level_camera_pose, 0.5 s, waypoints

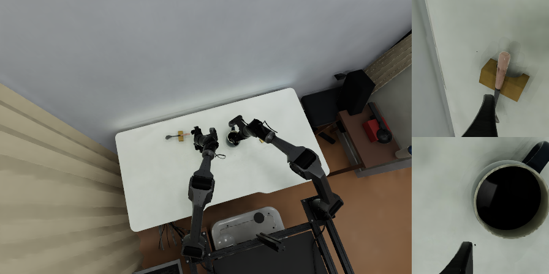R 186 1204 387, -12 98 15, 82 1 58, 100. L -66 1253 388, -39 84 38, 21 49 -85, 60. Camera 1360, 0 95 30, 100 0 0
R546801347488598515582501558100 L484813347461584538521549415060

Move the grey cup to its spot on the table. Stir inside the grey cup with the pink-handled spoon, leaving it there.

R542802348489599513580501560100 L484816350459582539516548414060
